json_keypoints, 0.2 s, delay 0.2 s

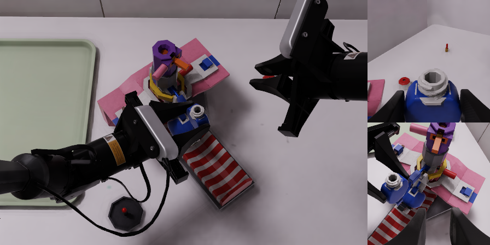R 324 -106 279, 37 68 -64, 92 -35 17, 18. L 303 -8 184, 52 -84 -19, -85 -53 1, 42. Camera -28 -8 864, 43 2 -90, 2 -100 -1
{"right": {"points": [279.6, -186.6, 355.3, 306.2, -98.9, 275.5, 341.6, -112.2, 281.9]}, "left": {"points": [241.3, 92.7, 206.3, 277.1, -23.9, 184.2, 329.5, 8.7, 183.3]}}

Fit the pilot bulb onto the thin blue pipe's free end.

{"right": {"points": [279.5, -186.6, 355.4, 306.1, -98.9, 275.6, 341.7, -112.2, 282.0]}, "left": {"points": [242.1, 92.4, 200.7, 282.5, -21.3, 178.2, 326.0, 5.9, 177.3]}}
